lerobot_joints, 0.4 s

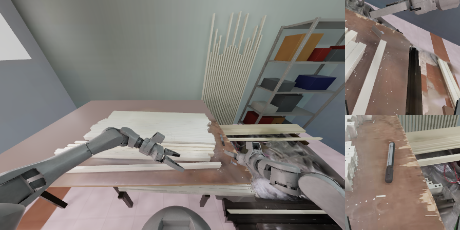R joints -88 -37 24 -138 70 -49 -40, 459 -398 83, 73 -16 -67, -21 -98 0, 119. L joints 26 59 42 -111 -50 36 -56, 371 -16 132, -13 -87 -47, -91 -8 41, 118. Base. Camera 52 26 652, 84 0 -54, 0 -100 0
{"right_j1.pos": -88.1, "right_j2.pos": -36.7, "right_j3.pos": 23.9, "right_j4.pos": -138.3, "right_j5.pos": 70.0, "right_j6.pos": -48.8, "right_j7.pos": -39.8, "right_grip.pos": 99, "left_j1.pos": 26.0, "left_j2.pos": 58.7, "left_j3.pos": 41.5, "left_j4.pos": -111.0, "left_j5.pos": -49.5, "left_j6.pos": 36.2, "left_j7.pos": -55.6, "left_grip.pos": 99, "forward.pos": 0.0, "left.pos": 0.0, "turn_left.pos": 0.0}

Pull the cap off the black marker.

{"right_j1.pos": -88.1, "right_j2.pos": -36.7, "right_j3.pos": 23.9, "right_j4.pos": -138.2, "right_j5.pos": 70.0, "right_j6.pos": -48.8, "right_j7.pos": -39.8, "right_grip.pos": 99, "left_j1.pos": 26.0, "left_j2.pos": 58.7, "left_j3.pos": 41.5, "left_j4.pos": -111.0, "left_j5.pos": -49.5, "left_j6.pos": 36.2, "left_j7.pos": -55.5, "left_grip.pos": 99, "forward.pos": 19.3, "left.pos": 2.2, "turn_left.pos": 0.1}
